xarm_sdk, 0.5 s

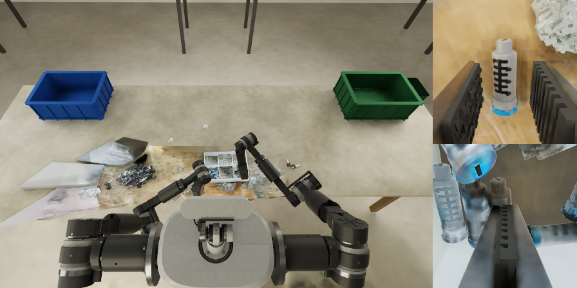R 514 -167 29, 1 -17 -99, 100 10 0, 0. L 410 77 23, 0 0 -100, 95 -31 0, 25. Camera -146 1 1275, 57 -1 -82, 0 -100 1
right.set_servo_cartesian([513.9, -166.6, 28.8, -179.8, 9.9, 95.7])
right.set_gripper_position(0)
left.set_servo_cartesian([409.6, 76.7, 23.5, -179.8, 0.1, 71.9])
left.set_gripper_position(266)

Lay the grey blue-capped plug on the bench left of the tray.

right.set_servo_cartesian([519.3, -163.8, 28.9, -180.0, 10.1, 88.3])
left.set_servo_cartesian([409.6, 77.3, 16.3, -179.8, 0.3, 71.8])
left.set_gripper_position(30)
